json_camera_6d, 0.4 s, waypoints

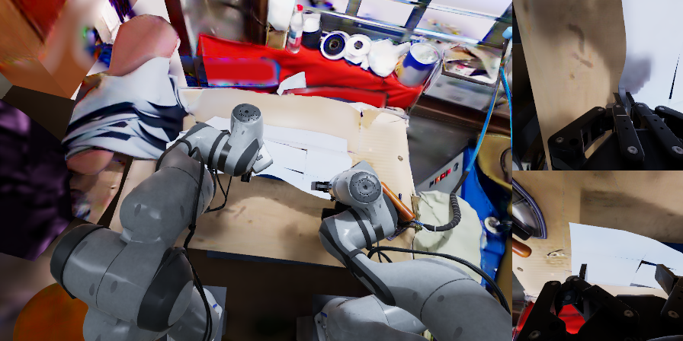R 249 57 1015, 3 6 100, -100 -9 4, 88. L -26 12 1060, -1 45 89, 15 -88 44, 9. Camera 1163, 1 -44 -90
{"right": {"position": [0.249, 0.057, 1.015], "rotation": [-0.094, 0.994, -0.058, -0.995, -0.092, 0.037], "gripper": 0.088}, "left": {"position": [-0.026, 0.012, 1.060], "rotation": [-0.989, -0.136, 0.053, 0.145, -0.884, 0.444], "gripper": 0.009}}

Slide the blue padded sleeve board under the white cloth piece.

{"right": {"position": [0.284, 0.066, 0.974], "rotation": [-0.083, 0.993, -0.086, -0.996, -0.081, 0.023], "gripper": 0.088}, "left": {"position": [-0.032, 0.053, 1.084], "rotation": [-0.989, -0.137, 0.050, 0.145, -0.886, 0.441], "gripper": 0.000}}
